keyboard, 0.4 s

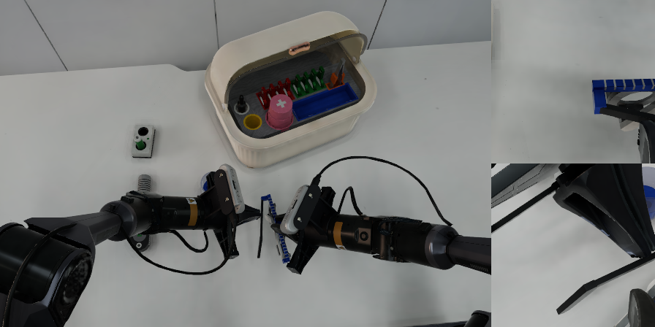R 65 759 243, -68 67 30, 44 5 90, 12. L 14 777 268, 81 56 19, 24 -2 -97, 0. Camera 896, 0 90 44, 100 0 0

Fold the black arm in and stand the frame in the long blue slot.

R> d1 x7 L> d16 f1 s1
